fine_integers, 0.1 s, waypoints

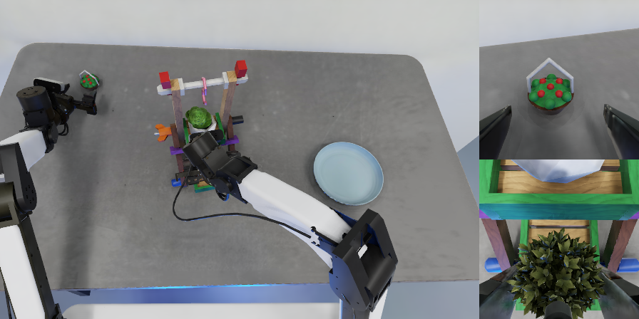R 386 13 107, 55 14 -82, 24 -97 -1, 57. L 643 391 54, 91 -20 -36, -21 -98 1, 80. Camera 3 -1 842, 48 -7 -88, -1 -100 8
38593,1324,10732,-29016,-3500,-9099,5703,64336,39069,5358,24829,-2571,16959,7980

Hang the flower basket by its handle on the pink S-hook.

38520,1246,10803,-29032,-3584,-9129,1602,65354,39550,5060,24786,-2718,17018,8127
